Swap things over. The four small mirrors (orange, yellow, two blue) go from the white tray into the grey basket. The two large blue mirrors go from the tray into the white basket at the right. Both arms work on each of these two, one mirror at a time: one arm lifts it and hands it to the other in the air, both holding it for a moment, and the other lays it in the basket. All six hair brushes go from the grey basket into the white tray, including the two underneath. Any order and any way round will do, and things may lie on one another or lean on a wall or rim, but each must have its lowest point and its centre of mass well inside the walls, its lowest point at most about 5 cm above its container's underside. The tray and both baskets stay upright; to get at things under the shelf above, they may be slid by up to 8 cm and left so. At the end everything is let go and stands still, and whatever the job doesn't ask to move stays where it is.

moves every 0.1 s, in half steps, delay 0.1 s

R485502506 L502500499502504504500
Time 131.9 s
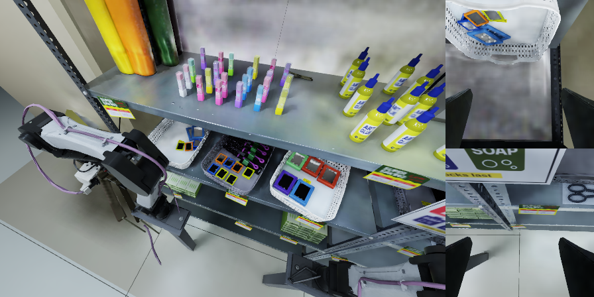C552 R656623255529555578594499466087 L408623348519587546406502535087

R471506513 L504502500503506507500
R432512529500498496495 L509504501507514517500
R405510543499498492495 L512504503511522526500
R388512553499496487493 L517502504514530533500
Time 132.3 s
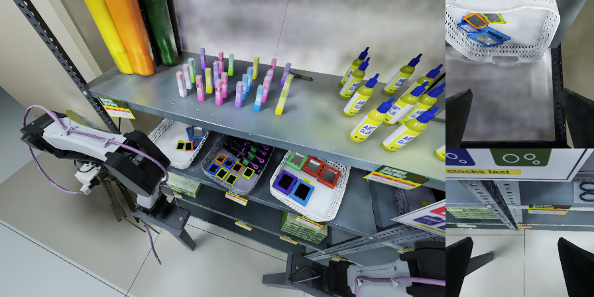C552 R649626258528555579594501466084 L409623348516587547408497538087

R385514556499494487500 L521504504516532537500
R386522560501492487493 L523504503516534537500
R388526563503492488495 L524502505518536536500
R384526570504486489493 L523502508518536536500
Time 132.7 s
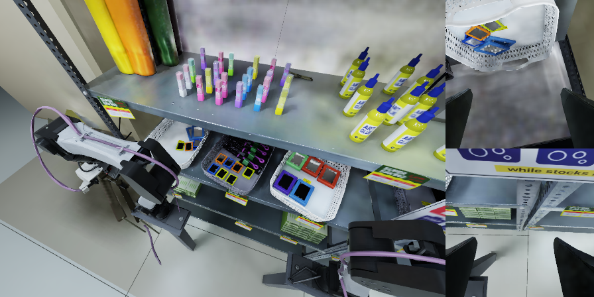C552 R629629267530555578595495468075 L411625348507586550417477550087

R384524574507482491495 L523502508517536534500
R390520573509474492492 L525500507517536534500
R394516572512470493494 L523500508519538535500
R408506564516464497491 L524502509519538535500
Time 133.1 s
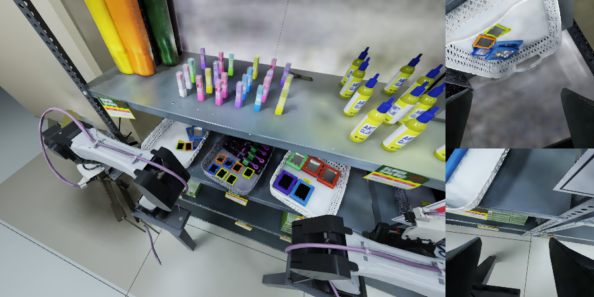C552 R609634278524554581597488480066 L414626349499583556432458561087

R416498558519462503494 L525502509518538536500
R433494551519460505492 L525500509518538536500
R441490545520458507494 L525500509518538538500
R443488540519460509491 L525502509518538538500
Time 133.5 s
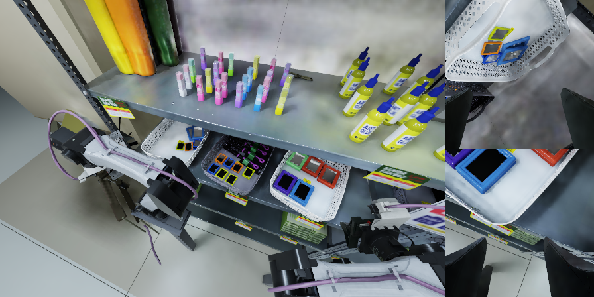C552 R596635287504548587599484504055 L417627350493577563453442567087

R446486536518458505494 L525502509518538538500
R440488532515456504494 L525502509518538536500
R434488528511456504500 L525500509518538536500
R430490524506458504500 L526500510518538538500
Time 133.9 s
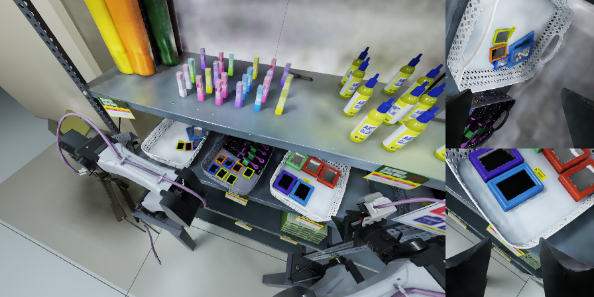C552 R588633293482543589594480529046 L420628350490571570478430567087

R426494516501462506500 L526500510518538538500
R430504509491470510500 L527502508517538539500
R434512504484478509500 L527502508517538539500
R439516505482484508500 L527502508517538539500
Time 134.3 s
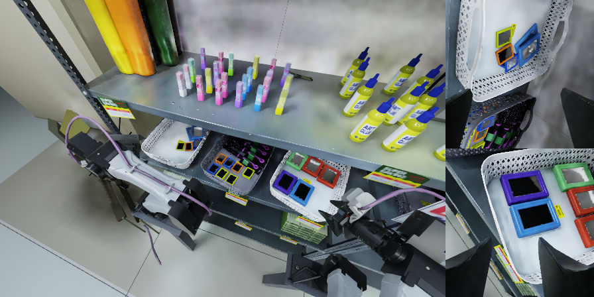C552 R577630297459539582580472553046 L423629351489563577504423564087

R445522504479490507500 L527502506516538537500
R451526508477496508500 L527502506517538539500
R455526511479500502500 L527502508517540540500
R449528518480500500500 L529502507519540540500
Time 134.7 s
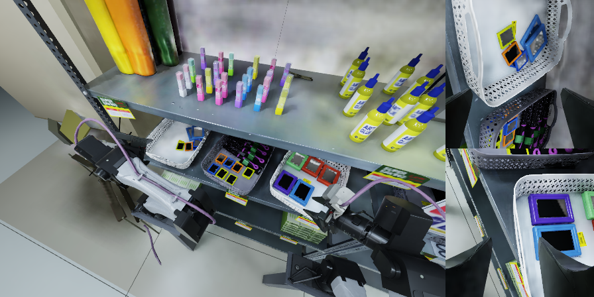C552 R564630299445542572569474568046 L426631352491556582529422556087

R446532526481502497500 L528502505518538538500
R434538535479504496500 L528502505517538539500
R424538541479506492500 L529502507517540540500
R412540549480506489500 L529504507517540540500
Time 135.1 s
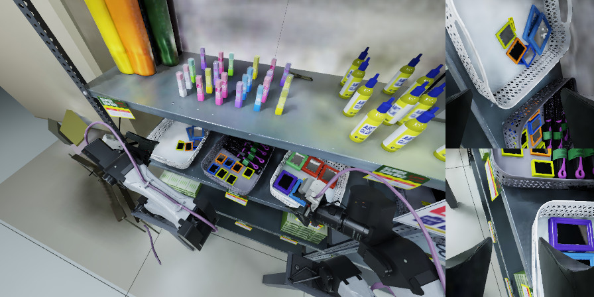C552 R550633303437546563560477577046 L429632353495548587552426543087

R406536554484508487500 L527506506517538540500
R402524560491508489500 L527506506518538542500
R396506567497508493500 L526506504518540542500
R392502568498506494500 L528506503516540541500
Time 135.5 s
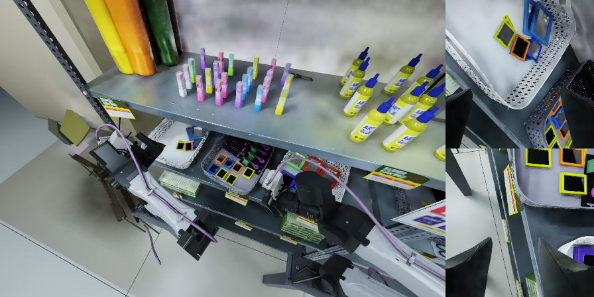C552 R531643310438558553554482582046 L432634354502542591572437528087

R388498570500504496500 L527506506516540541500
R386498569501502497500 L525506507518540542500
R386500569501500497500 L522508506517538540500
R387496572500500500500 L521510508516538541500
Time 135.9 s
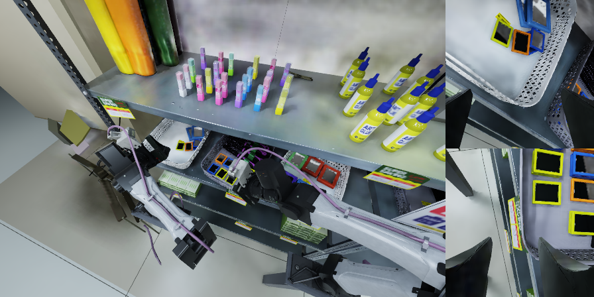C552 R512647320440563550552483584046 L436637354511538592587451510087

R388494574500500500500 L519510509516540541500
R411488560 L516514513514540542500
R434486544503500503500 L513516514512540543500
R462484523 L509522520507540541500
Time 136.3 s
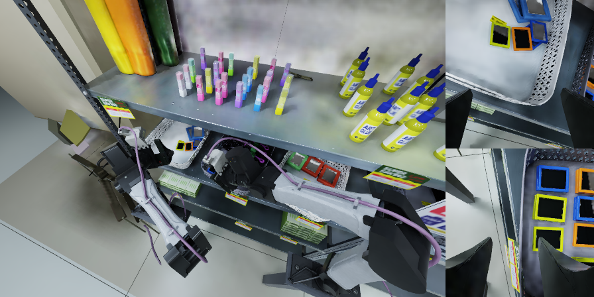C552 R496649331441565547550484585046 L438639356521535591595470490087

R478484514 L502528525504538540500
R485484506 L494536531500536539500
R487484506 L488540533497534538500
R486486504 L486534528496526532500
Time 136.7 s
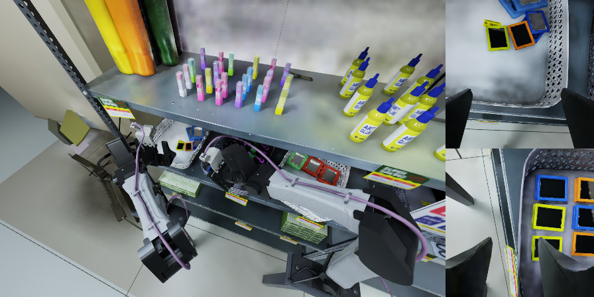C552 R494649333440565548550484585046 L439643360533539586594487470087

R486486504 L485524522498520527500
R486486504 L489506516502512521500
R487486506 L493496509506508513500
R487486506 L495490509506504508500
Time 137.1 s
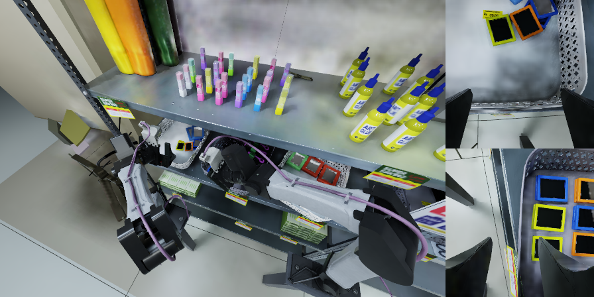C552 R494649333440565547550484585046 L438649363536547581592495461087

R487486506 L497488508507504506500
R489486505 L497488508504502505500
R489486505 L498488505504502505500
R491488504 L498488505504502505500
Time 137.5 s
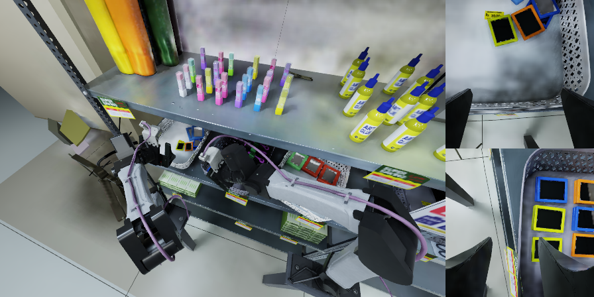C552 R494649333440564548550484585046 L437649363536547581592497461087

R493490503 L498488505506502504500
R493490503 L499488507505502502500
R493492503 L499488507505504502500
R493492503 L498488505505502502500
R494494502 L500488504505504502500
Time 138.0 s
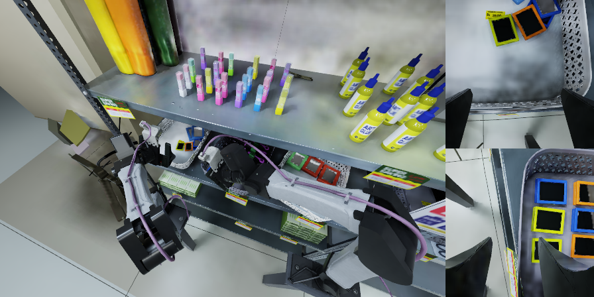C552 R493648333440564548550484585046 L437649363535547581592498461087

R495494504 L502488506505504502500
R494494502 L502488506505504502500
R494496502 L502488506
R496496502 L500488504
R497496503 L500488504
R496496502 L501488506
R496496502 L502488506
R497496503 L500488504
R497496503 L500488504
R496496502 L501488506
R496496502 L502488506
R496496502 L501488506
R496496502 L500488504
R496496502 L500488504
R497496503 L501488506
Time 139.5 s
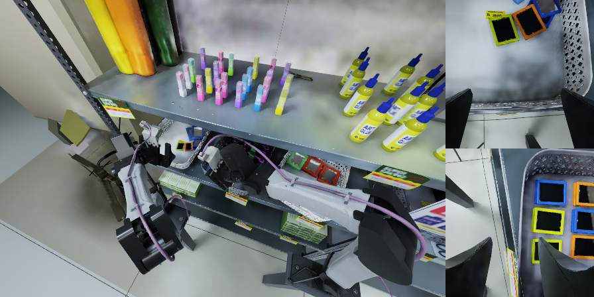C552 R493648333440564548550483585046 L437649363536547581592498461087

R499498503 L502488506
L502488506
L500488504
L500488504
R499508503500502500500 L499490507502504499495
R501516506500504500500 L498492510498506496495
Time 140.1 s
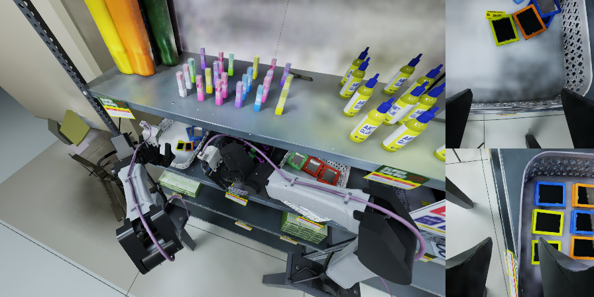C552 R493648333440564549551483585046 L437649363536547581592498461086

R499534513500508500500 L492488527495512493484
R499548518499512498500 L486478543495520493487
R506564513497512497500 L483484557491526495489
R512572508496510495500 L486496563488528498495
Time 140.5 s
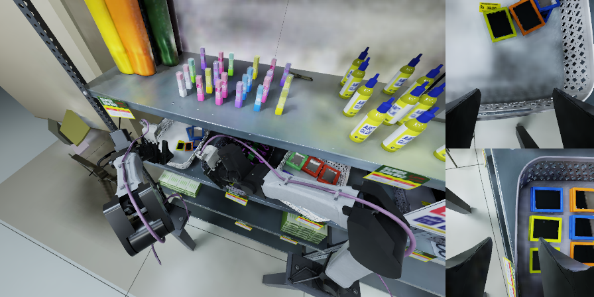C552 R491651336441562552554483582046 L436651366542553574590489457070

R517570499496506495500 L497510554483522505500
R520572496496502495500 L509516546480516513500
R522558495496502495500 L513514529481502526500
R522548495495502493500 L511518515477490532500
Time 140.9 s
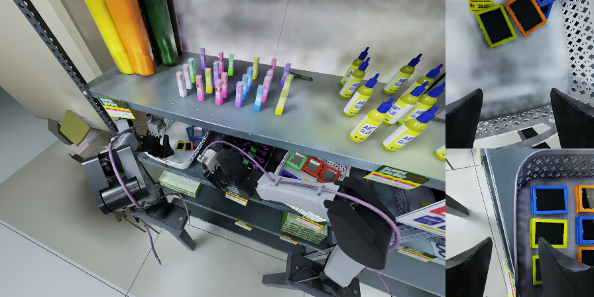C552 R491658338442562553556483581046 L437657372550563559584482449066

R520534496496502495500 L504522500476478536500
R518526497 L497524493480470539500
R520524496497502497460 L488522481485470537500
R520524496496502495460 L481526467485472530500
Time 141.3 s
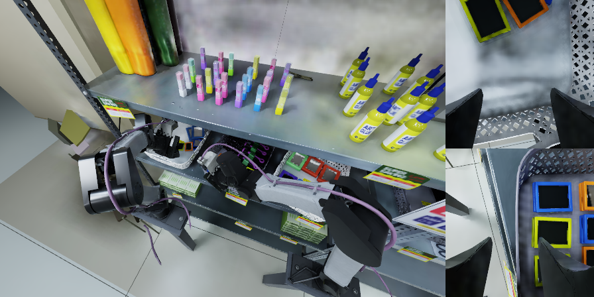C552 R491661338442562553556483581035 L441661371535578552588491453066

R519524494496502495475 L471518458487478521500
R517522493 L469508454490484513500
R517524493 L471500454493490509500
R517522495 L472502451492494508500
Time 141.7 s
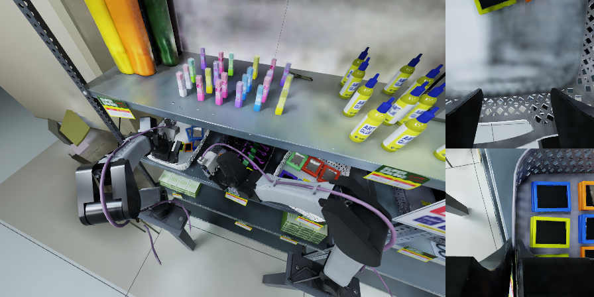C552 R491661338443562554556483581004 L439664365523584548592498461066

R516522491 L472504449492496508500
R512522486 L472506449492498508500
R504522474 L473506448493500505500
R495522463 L474508450493500505500
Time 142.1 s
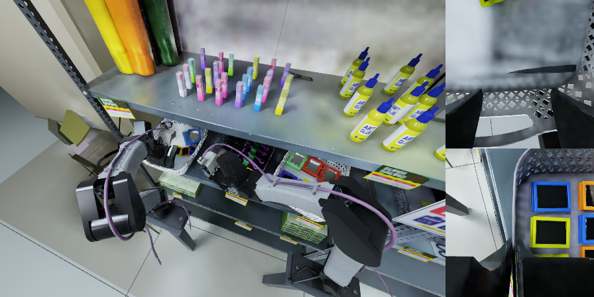C552 R491661338443562554557483581004 L435663357519587546593499463066

R488522451 L481506460495502504500
R484522442 L490504472
R482522438496498495497 L496504485
R481522436496496495497 L499504492
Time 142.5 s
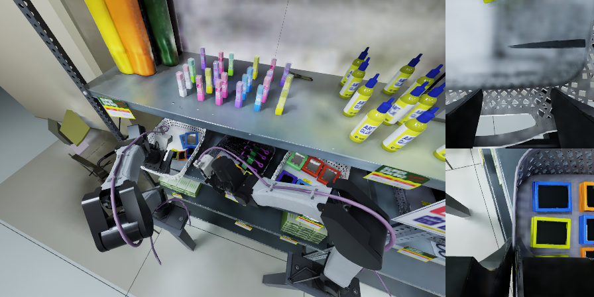C552 R487661334444562556559482579004 L432664351517588544593500464066

R483522435496494495497 L501504493
R485522439496494495497 L501504493
R492522447494496496497 L501504493
R497522453494496496497 L501504493
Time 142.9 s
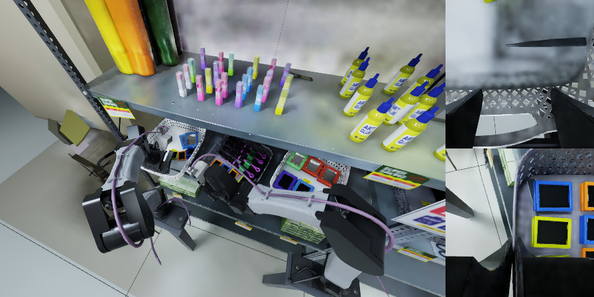C552 R483661328444561556559482579004 L432664351517588544593500463066

R505522465494496496497 L501504493
R509522470493496494497 L501504493
R510522472495496493497 L502504495
R510522472496494495497 L503504497
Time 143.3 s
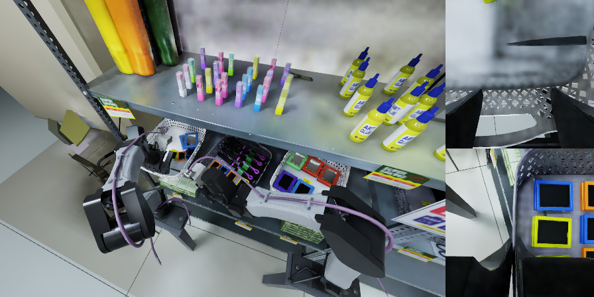C552 R482661326444561556559482579004 L432664351517588544593500463066

R510522474494494496497 L503502497
R510522474493494494497
R510522474493494494497
R510522474494494496497
R510522474494494496497
R510522474493494494497
R510522474493494494497
R510522474494494496497
R510522474496494495497
R510522474495494493497
R510522474493494494497
R510522474493494494497
R510522474494494496497
R510522474496494495497
R510522474493494494497
R510522474493494494497
R510522474496494495497
R510522474495494493497
R510522474493494494497
R511522476494494496497
R510522474493494494497
R510522474493494494497
R510522474496494495497
R510522474496494495537 L504494509504500498500
R510522474493494494537 L508488518509500496500
R509520476494494496525 L515478539517502493500
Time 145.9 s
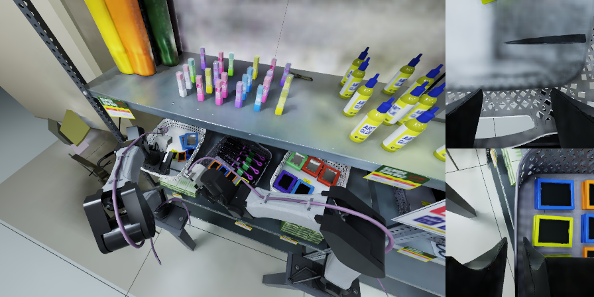C552 R481661325444562555558482579027 L432664350518588543593500463066

R511514484497496497500 L522470562525504487500
R504492498500500500500 L526476565523516483500
R498470510502502504500 L526482561520526481500
R494442507 L527486558520538481507
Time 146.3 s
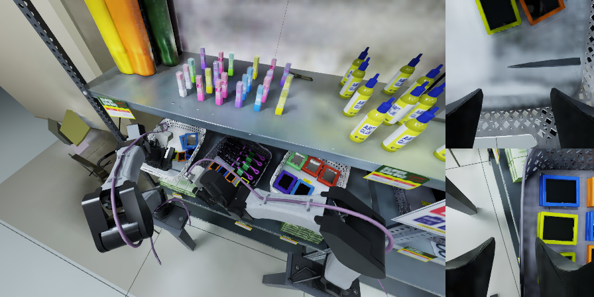C552 R482662324445563554558482580040 L435663357524583550591499459066

R486412504502502506500 L527480562525546483507
R501398497503502507500 L528474566530550483508
R510384493506502513500 L529466572535552485505
R551392491506504515508 L531466572537552484505
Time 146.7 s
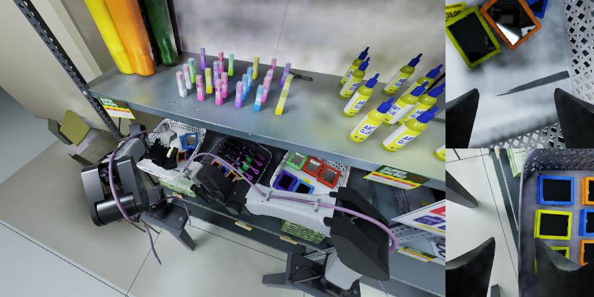C552 R482655323447566553558482580040 L440666361543578545580490441075

R583410490504506514508 L533468571537552484500
R617438484500506511510 L534472568539550485500
R639468484495508509507 L535478566539548485500
R642484476494506507511 L528480555534538488500
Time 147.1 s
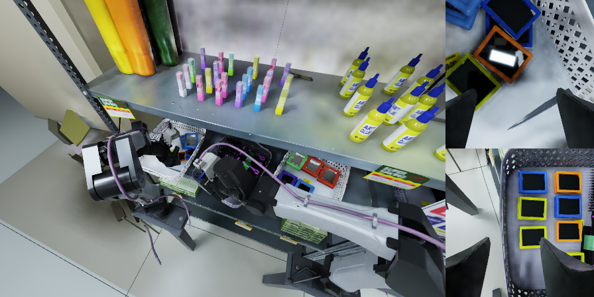C552 R494640321445561557562484577051 L444666368560569541563490423078

R640486470495504509507 L522480547530532489500
R636488467498504510511 L514476542525520493500
R633494465500504511508 L506474539523512497500
R630502459500504511512 L502474534517508499500
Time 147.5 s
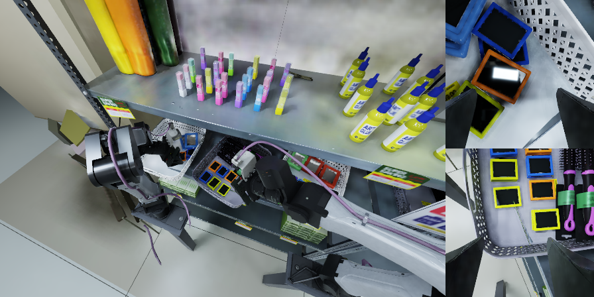C552 R518636318446559560568489572065 L448667370569562537552493415078

R629510455500504511508 L500476530514506498500
R624516453503506512512 L500476530513504499500
R618522451506508515508 L500478530513504499500
R610530448509510516508 L499478529511504500500
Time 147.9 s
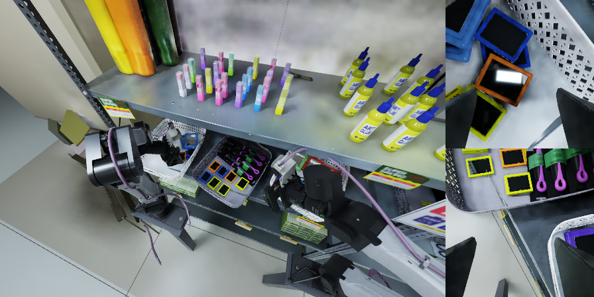C552 R542635313449553567576492564080 L448666370570561537551494414078

R603532447509512516505 L499478529511504500500
R587532449510514518500 L499478529511504500500
R572530456512512517500 L499480529511504500500
R552530460513510516500 L499480529511502500500
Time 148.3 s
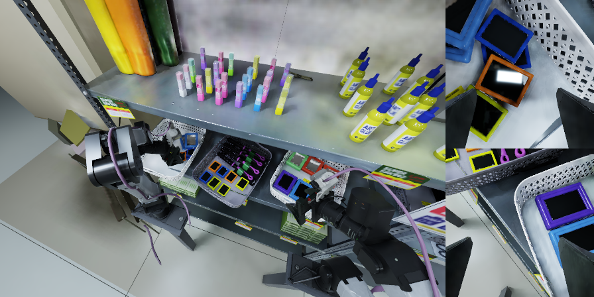C552 R563637306458544579587496549086 L448666371570561537551495414078

R538526466513508516500 L498480527511502500500
R518522475512500512500 L498480527511502500500
R505518481508496509500 L498480527511502500500
R490516487505490507500 L498480527511502500500
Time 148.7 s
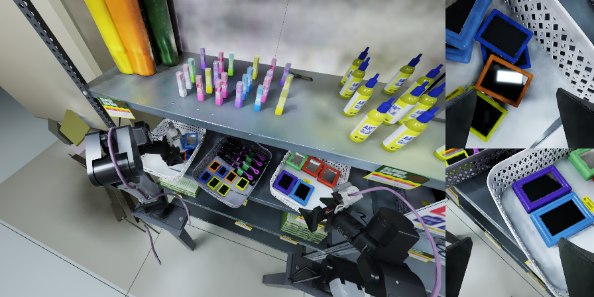C552 R573639302467536587593499536086 L448666371570561537551495414078

R488514492504490505500 L498480527511502500500
R489516494502490504500 L498480527511502500500
R491518495501494502500 L498480527511502500500
R492518497 L500482524508502499500
